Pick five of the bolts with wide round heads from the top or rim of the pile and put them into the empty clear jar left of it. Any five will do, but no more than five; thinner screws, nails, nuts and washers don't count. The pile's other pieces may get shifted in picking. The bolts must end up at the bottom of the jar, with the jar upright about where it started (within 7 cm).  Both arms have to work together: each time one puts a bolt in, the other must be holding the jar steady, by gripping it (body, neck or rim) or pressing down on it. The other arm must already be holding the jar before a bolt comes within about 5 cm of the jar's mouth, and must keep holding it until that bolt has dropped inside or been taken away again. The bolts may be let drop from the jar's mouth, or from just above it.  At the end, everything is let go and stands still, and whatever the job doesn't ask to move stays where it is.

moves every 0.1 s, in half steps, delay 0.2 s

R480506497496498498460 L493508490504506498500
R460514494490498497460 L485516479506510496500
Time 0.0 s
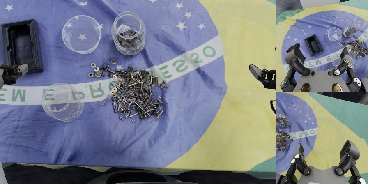C579 R588710316480558579597500524121e579704196 L419703321525555580595501469121e428702204

R423526488484496495460 L470536458508514492500
R401534486478494495460 L469544446513520489500e448484427
R383542485476492495461e491502517 L468562432515524487500e443478419
R381544487476492493475e495502524 L477572419515530489500
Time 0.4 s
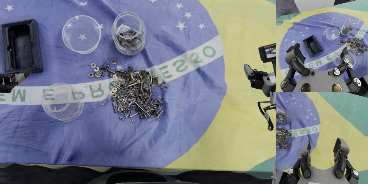C579 R576716313482568571597500525063e577705197 L416707315539544581591498458121e423700196

R383552485473490491490 L489576418515530485500
R385556486474490493500 L501582418513530487500e372416433
R385560486474492493500 L521588413515536487500e386420466
R387564486474492493500e471500546 L531596404517540485500e410438499
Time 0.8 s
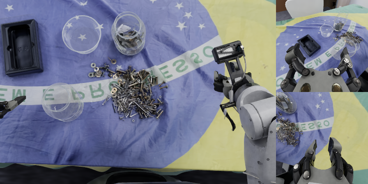C579 R553727309483581556595499530038e573705203 L414718302557529577581499441121e407692183

R389570486474492493500e471498548 L544600401519544483500e426454530
R399574486473492491500 L552604399521546481500e437470560
R409576487482494495500 L559596413515536485500e459486554
R421578490490496499500 L560588424508526492500e482498541
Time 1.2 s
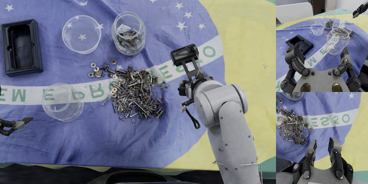C579 R533742306486592538594500534038e566706210 L420731291572515567568501427121e395684183

R452566493 L546564459500514498500
R474548495 L530530494
R490524499 L512508507
R496510496 L504504502
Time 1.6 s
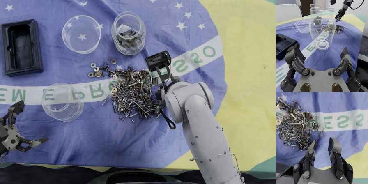C579 R522755305486593534593501536038e561706212 L429743282580510559559502419121e393684189

hold
hold
hold
hold
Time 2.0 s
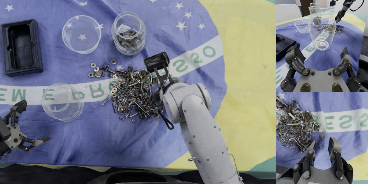C579 R522756305486593533593501536038e560706212 L429744282580510559559501419121e394685190

R496512502 L523504517
R494522506 L546510531
R494524506 L561508543
R496520508 L565504548
R496514508 L554500541e509510526
R498510506 L544498532e501504522
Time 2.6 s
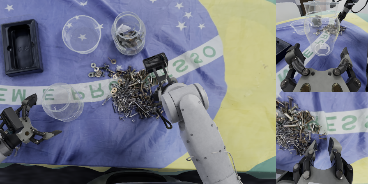C579 R521761306486593533594501535038e560706212 L439746289580510559559501419121e397689193

R498504506 L525504515
R498502504 L513500509
R498502502500500500462 L502502504498498500469
R500502502500500500462 L500502502498498500469
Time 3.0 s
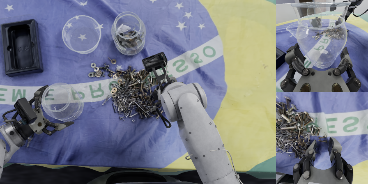C579 R521762306486593534594501535038e559706213 L445746294581509559559502419121e399690197

R500502500500500500475 L500498500500500500480e486490505
R500502500500500500475 L500498500500500500481e482488507
R500490500498500500475 L500500498500502502481
R500478500e510498507 L500500500500500500481
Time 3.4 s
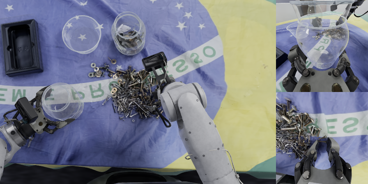C579 R520762307486593534594501535026e559705213 L445746294580510559559501420109e398690197

R498450502e513498509
R502432506
R502452508
R500482506
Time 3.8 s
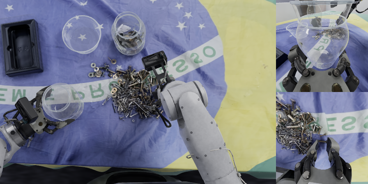C579 R520755306486594532594502535026e560705214 L445746294580510559559501419109e397689197

R502498502
R502498502
hold
R502498502
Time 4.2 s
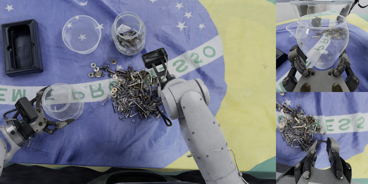C579 R520752307486593533594502535026e561705215 L445746294580510559559501419109e397689197

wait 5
R494478498500494500490
R486458497500488500490
R460432496502478500490
R442416493500470498490
R434412496504464494490e621404653
R448416503507464486490
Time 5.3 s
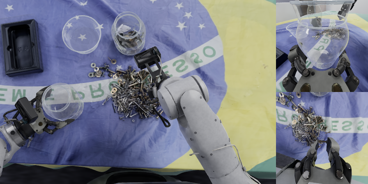C579 R512743304479593529589506545026e566702223 L445746294580510559559501419109e397689197

R416420497506464492490
R401426492504464496490
R391436488502464498490
R387442486502464498490
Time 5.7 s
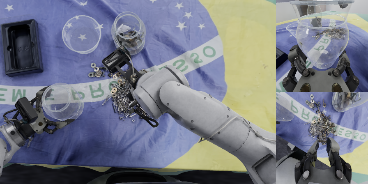C579 R496727301477594524575502566026e576685247 L445746294580510559559501419109e397689197

R381450483502464498490e417442553
R377456481502464498490
R373470481502464498490
R369482477500466500490
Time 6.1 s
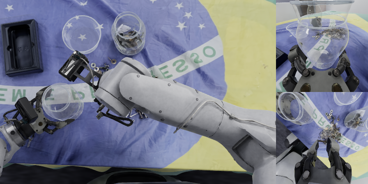C579 R474717298473595517557501582026e562673259 L445746294580510559559501419109e397689197

R380508475498474500490e402454506
R390528476498480500490e408458497
R433538490502488498490
R459538490
